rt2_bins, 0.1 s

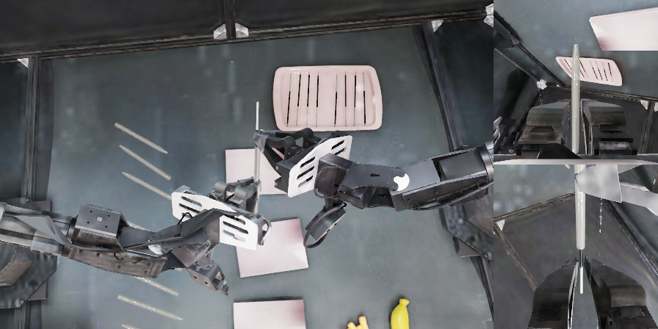R 84 -27 262, 54 72 -44, -46 69 56, 5. L 29 -8 203, 53 -60 -60, 48 79 -38, 7. Camera -184 14 937, 32 -2 -95, -10 -100 -1

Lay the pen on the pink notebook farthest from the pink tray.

0 129 128 128 128 128 128 218 128 128 128 128 128 128 255
